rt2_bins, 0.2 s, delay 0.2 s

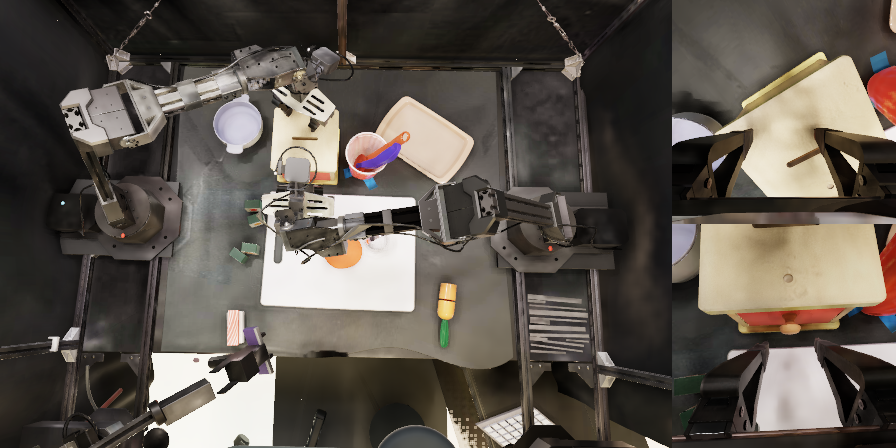R 69 72 78, 66 -1 -75, -2 -100 0, 45. L 216 80 121, 1 0 -100, -53 -84 -1, 58. Camera -201 -18 1019, 20 1 -98, 3 -100 -1

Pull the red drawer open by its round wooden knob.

0 134 127 122 128 128 128 59 128 127 128 128 128 128 0
